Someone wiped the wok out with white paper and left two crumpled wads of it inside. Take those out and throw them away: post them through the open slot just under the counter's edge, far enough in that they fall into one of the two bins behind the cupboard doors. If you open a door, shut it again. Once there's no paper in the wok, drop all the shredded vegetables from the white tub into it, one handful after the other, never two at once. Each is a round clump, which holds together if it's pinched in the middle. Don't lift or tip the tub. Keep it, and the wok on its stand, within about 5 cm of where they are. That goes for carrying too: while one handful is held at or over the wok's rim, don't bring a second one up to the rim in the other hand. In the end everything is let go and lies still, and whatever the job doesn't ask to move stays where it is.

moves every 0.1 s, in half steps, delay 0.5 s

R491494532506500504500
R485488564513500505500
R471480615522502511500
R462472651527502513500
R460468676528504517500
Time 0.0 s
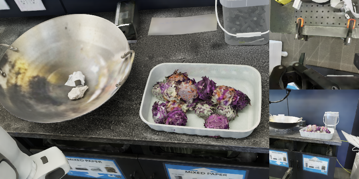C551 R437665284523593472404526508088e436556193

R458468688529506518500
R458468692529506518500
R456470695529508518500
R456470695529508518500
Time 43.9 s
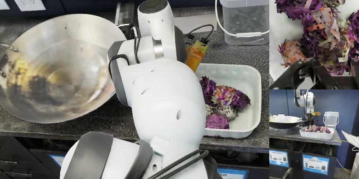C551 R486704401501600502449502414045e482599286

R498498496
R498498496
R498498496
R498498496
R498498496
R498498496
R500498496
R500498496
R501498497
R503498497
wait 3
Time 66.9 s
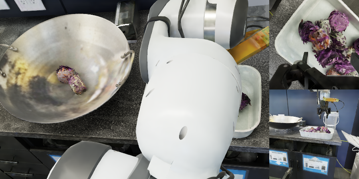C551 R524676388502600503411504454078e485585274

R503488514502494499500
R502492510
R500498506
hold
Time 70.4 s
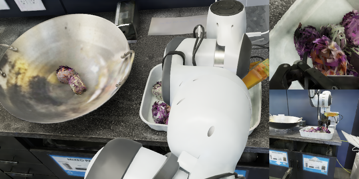C551 R526704390501600503414502450077e490598280

R496504495498500501460
R496504495
R496504495
R496504495
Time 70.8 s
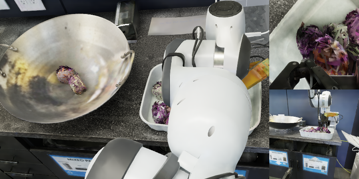C551 R527704391503600504413504451059e490598280

R496504495
R496504495
R494478496
R490454497
R473410502501500502490
R458366504
R431336511503502503490
R409324515506502504490
R385338521509502505490
R370358525509502505490
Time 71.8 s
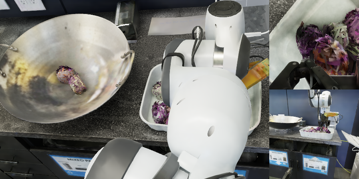C551 R526703391503600504413504451059e489597280

R359384530510504504490
R352402534511504506490
R348418540514504507490
R349426549518504508490
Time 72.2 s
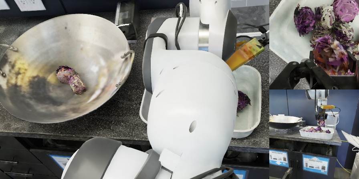C551 R516684397502600509413506451059e485590278

R350438555520506507490
R348448558522506506490
R347458560522506506490
R346466563522506506490
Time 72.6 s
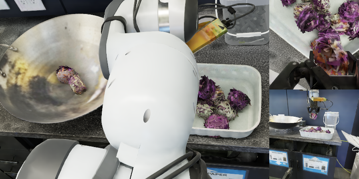C551 R494669403500599514413507452059e478582277

R352478565522504506490
R356490570521504504490
R360508575521504504490e438530543
R362524580521506504490e434544551
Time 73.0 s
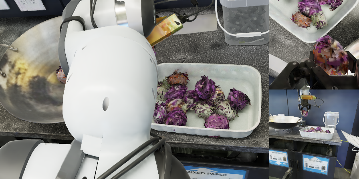C551 R468663412497597523411508454059e470580278

R366542585521506504490
R368554589520506502490
R383576589519504503490
R396594588519504503490
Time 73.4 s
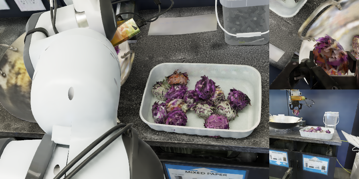C551 R442662420493594533410509456059e463580282

R426606578514504503490
R451614570512504502490
R479590560511504500490
R498564553511504500490
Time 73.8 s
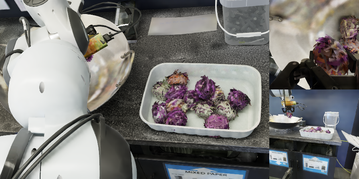C551 R419672427492591540409510459059e453587289

R508524546508502499490
R512504534
R515500526503502497520
R514498523503502497520
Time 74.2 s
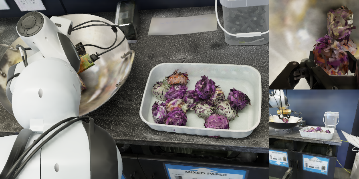C551 R405691433491590543409510460059e446600297

R514490523503502497520
R510486520503502497512
R506486515
R503490507
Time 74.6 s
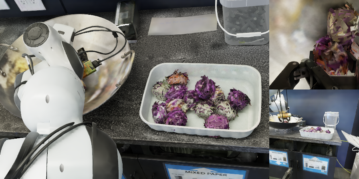C551 R403697436490588546409510460059e444607299

R501496502
hold
R503502497
R503504497
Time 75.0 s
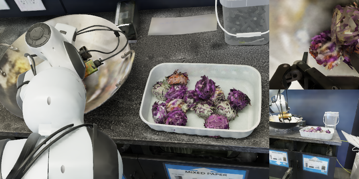C551 R405697438491588547409512461078e444608300

hold
hold
hold
hold
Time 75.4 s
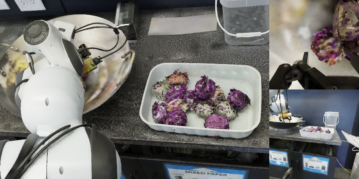C551 R405696439492588547408512462078e443609300

hold
R502472495
R506448493
R527408472496506502500
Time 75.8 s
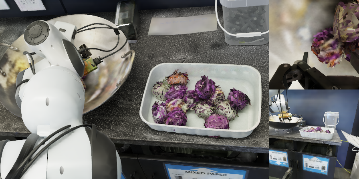C551 R405697439492588547408512462078e443608300

R549376450494512502500
R580370416488528507500
R605378386482540509500
R626406364477552512500
R636428352473560513500
R643452353472568516500
R649466357472572516500
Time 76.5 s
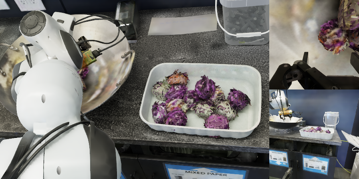C551 R409686440494587548407513465078e445602298

R654478368472576516500
R656486378472578516500
R655494393473578518500
R653500405474578517500
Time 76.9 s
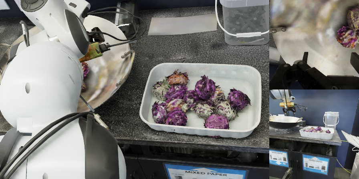C551 R428671428501591541401506489078e451585288

R653508420477574518500
R653514435479572517500
R652520453481566516500
R653528472483562516500
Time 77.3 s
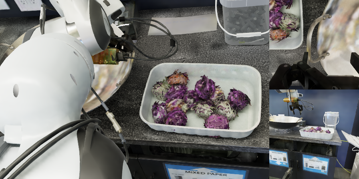C551 R453667413508596526404501527078e456576280

R647546494487550516500
R642562509489540515500
R608572521495526513500
R576576527497514510500
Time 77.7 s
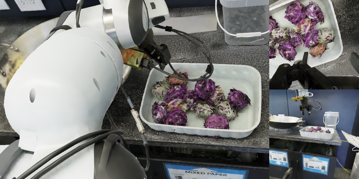C551 R480668401509599511420501560078e461575277

R535554527501506508500
R506530521501502508500
R494508517502500506500
R492496512
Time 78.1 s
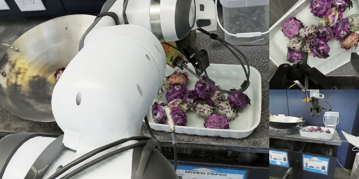C551 R505673396507600501437504578078e469581281

R490494508
R490498506500500506500
R489502505500500506500
R493504503
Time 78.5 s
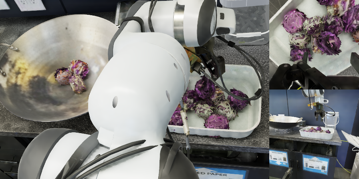C551 R513682398506600500441504581078e473590285

R496504502
hold
hold
hold
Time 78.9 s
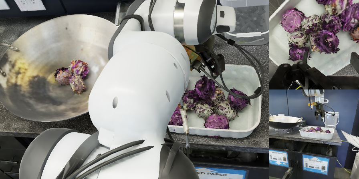C551 R513681399505600501441503581078e473590286

hold
hold
R500528504
R499556509
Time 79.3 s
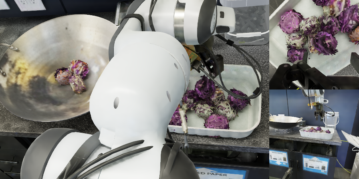C551 R512681399504600501441502581078e473591286

R500586511
R503606514
R507602517
R509592518
R513574516505500496500
R515558515504500494500
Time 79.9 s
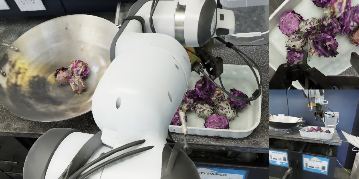C551 R511685399503600499441502581078e474593287

R516536513506500493500
R516518513505500491500
R517504510505500491500
R517498510503500492500
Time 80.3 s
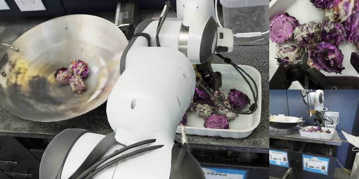C551 R510700399500600498441502580078e475599290

R516498508503500492500
R516500507503500492500
R513504505503500492460
R508504503502500495460
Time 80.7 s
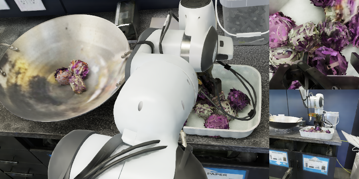C551 R510706400500600499441501581078e476603291

R502504499500502496460
R497502499499502498460
R497502497499502498460
R497502497500502500460
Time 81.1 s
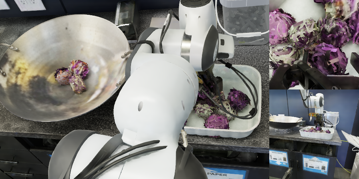C551 R512706401501600500441501580077e476603291

R497500497500502500460
R498500496500500500460
R498500494
R498500494
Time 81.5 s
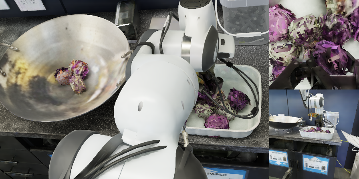C551 R513706401503600501440501580055e476603291

R498498494
R498498494
R498498494
R498498494
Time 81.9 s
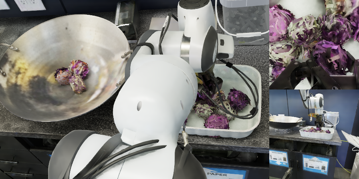C551 R513706401503600501441501581055e475603292

R498498494
R500498496
hold
hold
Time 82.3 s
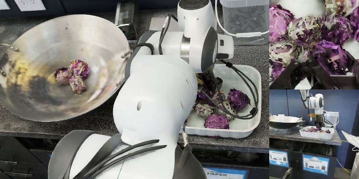C551 R512707402504600501441501581055e475603291

hold
hold
hold
hold
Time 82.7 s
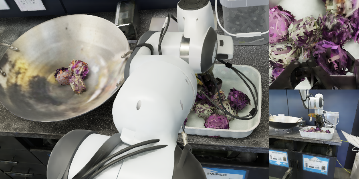C551 R512707401503600501441501581055e475602291

R497472497
R491446493
R463408478
R435380462
R395370444502498504490
R363372429502498506490
R339390423505498507490
R328408423509498507490
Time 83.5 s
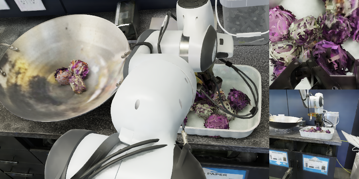C551 R512704401504600502441501580055e475599290

R323426436511496506490
R320440446514496507490
R317450465516496507490
R316456478516496507490
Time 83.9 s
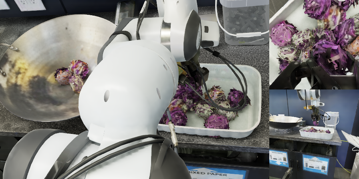C551 R500686396504600503439500579055e470584283

R315464498516496508490
R316468515516496508490
R318478535517496510490
R320486552517494510490
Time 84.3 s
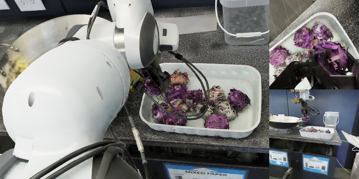C551 R474675388502600507437496577055e460569271

R326496571516494508490
R331506588516494508490
R336522612516496507490
R340534632515496509490
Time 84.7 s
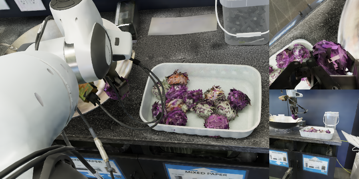C551 R447671386500599514434489575055e452564265

R349550648515498509490
R358564660512498508490
R379586659509500507490
R395602655507500506490
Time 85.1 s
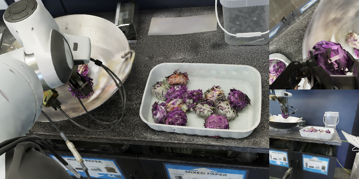C551 R421670391497598521432483571055e447565268

R428602626504502505490
R456594598
R479560569
R489528552
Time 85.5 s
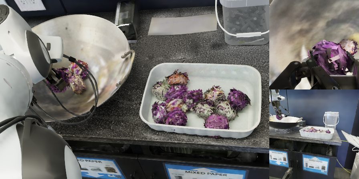C551 R399676405494596526430478568055e441576280

R492502540503504501524
R493492531503504501524
R493492525502504499524
R493498520500502500516
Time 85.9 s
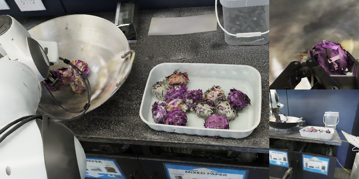C551 R389691417492596527429475566055e435592293

R495500519500502500508
R498496522
R502490521
R502488516
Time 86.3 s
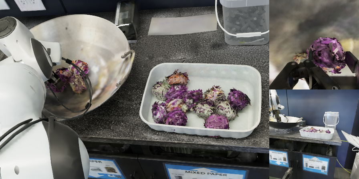C551 R389693420492596528430474566066e434597295

R501490508
R501492502
R498496496
R498500496
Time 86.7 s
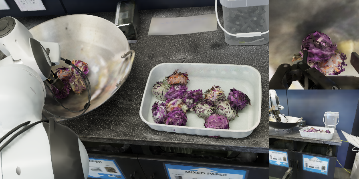C551 R388694422492596527430475567078e434599296

R500500496
R500500496
R500500496
R500500496
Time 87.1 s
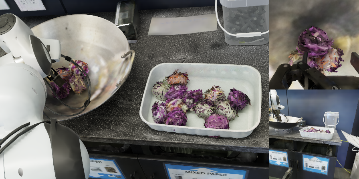C551 R388693424492595529431474567078e433600296

R500500496
R500500496
R500500496
R500500496
R500500496
R500500496
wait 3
R502496499
R502496499
R508466499
R514438497
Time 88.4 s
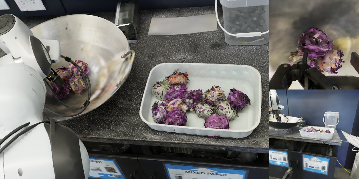C551 R388693423492596528430474567078e433600296

R552402490500498500500
R586380478497496499500
R627382468496490495500
R651394458494484496500
R665420450491480495500
R668440446491478495500
R669460448493476494500
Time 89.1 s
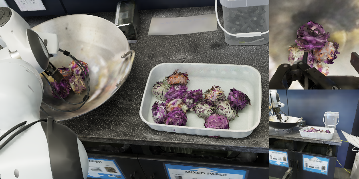C551 R391685424493595530431474567078e435596294

R666472452493476494500
R665486454493474494500
R665492459494474496500
R663504466494474496500
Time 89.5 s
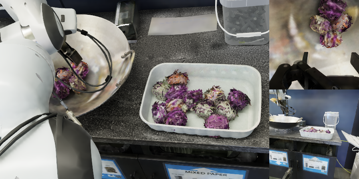C551 R415668422496596529426478564078e444584288

R663514470496474495500
R660532478497476497500
R656548484497478499500
R636576501500482500500
